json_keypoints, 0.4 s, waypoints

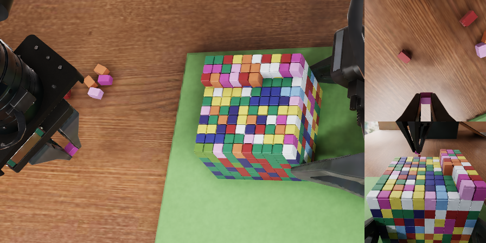R 326 10 28, -2 99 -14, 100 2 0, 81. L 300 227 37, 2 0 -100, 83 -55 1, 10. Camera 25 -203 698, 37 41 -83, 18 -91 -37
{"right": {"points": [329.1, -108.9, 44.3, 275.9, 8.7, 28.0, 376.5, 11.1, 27.9]}, "left": {"points": [297.6, 226.3, 157.0, 312.3, 218.5, 37.2, 287.5, 234.9, 36.8]}}

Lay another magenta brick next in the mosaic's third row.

{"right": {"points": [329.1, -108.9, 44.2, 277.0, 8.8, 28.1, 375.4, 11.1, 27.8]}, "left": {"points": [304.8, 224.6, 157.5, 310.1, 214.5, 37.4, 300.3, 236.4, 37.5]}}
